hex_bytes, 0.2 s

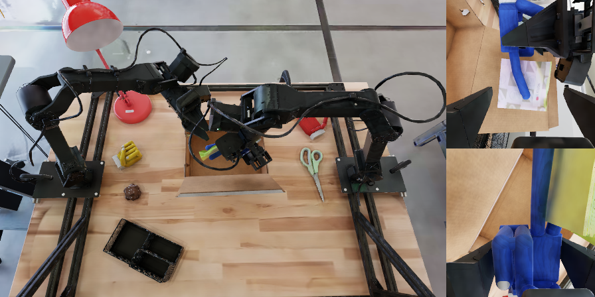R 49 644 294, -19 97 12, -54 -21 82, 60. L -40 613 318, 64 18 -75, 6 -98 -18, 79. Camera 834, 1 92 40, 100 -1 0

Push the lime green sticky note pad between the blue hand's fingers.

800800800800800800BFF8017F97CC800800800000
